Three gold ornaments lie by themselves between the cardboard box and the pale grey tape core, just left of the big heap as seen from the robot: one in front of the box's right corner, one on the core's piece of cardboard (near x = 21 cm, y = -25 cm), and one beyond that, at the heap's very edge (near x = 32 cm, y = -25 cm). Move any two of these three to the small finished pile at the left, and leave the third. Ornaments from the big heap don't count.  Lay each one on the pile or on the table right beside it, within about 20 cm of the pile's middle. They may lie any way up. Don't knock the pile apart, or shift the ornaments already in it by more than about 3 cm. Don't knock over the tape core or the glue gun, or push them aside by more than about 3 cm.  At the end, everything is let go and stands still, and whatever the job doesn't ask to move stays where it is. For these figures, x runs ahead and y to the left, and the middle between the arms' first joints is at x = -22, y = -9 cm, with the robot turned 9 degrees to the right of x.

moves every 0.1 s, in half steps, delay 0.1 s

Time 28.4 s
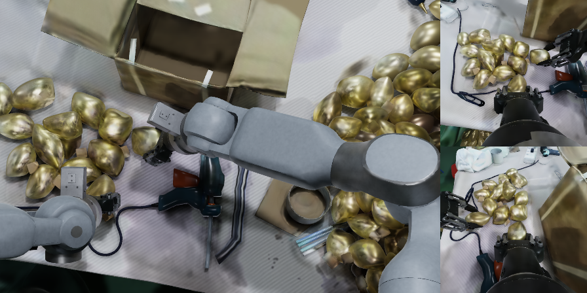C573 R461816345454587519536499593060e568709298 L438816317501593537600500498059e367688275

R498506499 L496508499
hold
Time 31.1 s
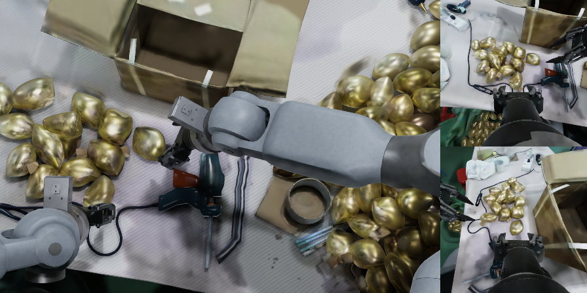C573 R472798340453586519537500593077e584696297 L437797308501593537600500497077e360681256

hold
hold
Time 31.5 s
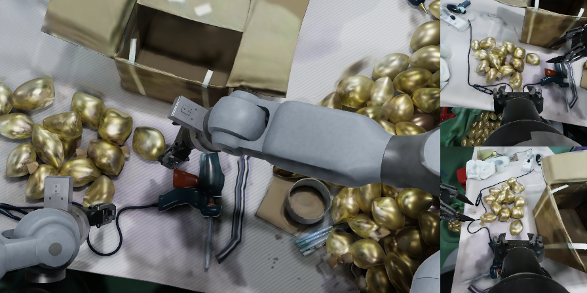C573 R472797341453586519537500593077e583695297 L437796308501593537600500497077e360681256

hold
hold
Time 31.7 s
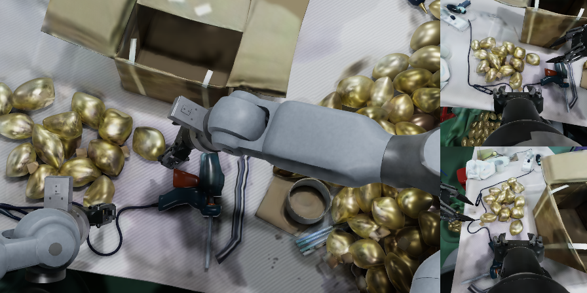C573 R472797341453586519537500593077e583695297 L437796308501593537600500497077e360681256

hold
hold
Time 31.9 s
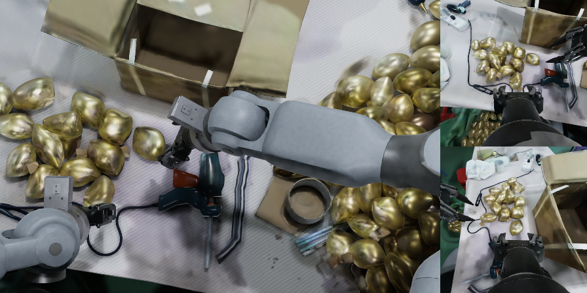C573 R472797341453586519537500593077e583695297 L437796308501593537600500497077e360681256

hold
hold
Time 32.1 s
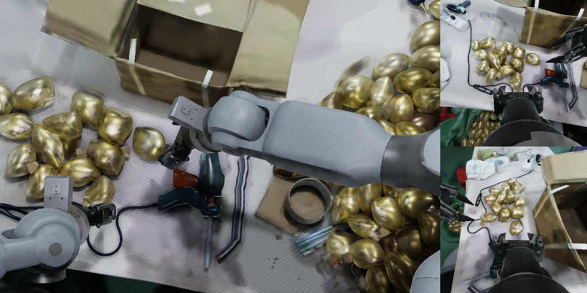C573 R472797341453586519537500593077e583695297 L437796308501593537600500497077e360681256

done
